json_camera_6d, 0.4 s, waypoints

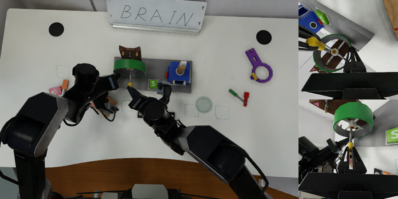R -59 -33 878, -57 -65 50, 53 17 83, 14. L -114 -83 928, 52 -42 74, -79 8 60, 3. Camera 951, 0 -17 -99
{"right": {"position": [-0.059, -0.033, 0.878], "rotation": [0.625, -0.742, -0.245, 0.530, 0.173, 0.830], "gripper": 0.014}, "left": {"position": [-0.114, -0.083, 0.928], "rotation": [0.309, 0.905, 0.293, -0.794, 0.075, 0.604], "gripper": 0.003}}

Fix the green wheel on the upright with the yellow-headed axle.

{"right": {"position": [-0.063, -0.036, 0.886], "rotation": [0.621, -0.746, -0.240, 0.524, 0.168, 0.835], "gripper": 0.000}, "left": {"position": [-0.108, -0.085, 0.930], "rotation": [0.295, 0.906, 0.305, -0.797, 0.058, 0.601], "gripper": 0.000}}
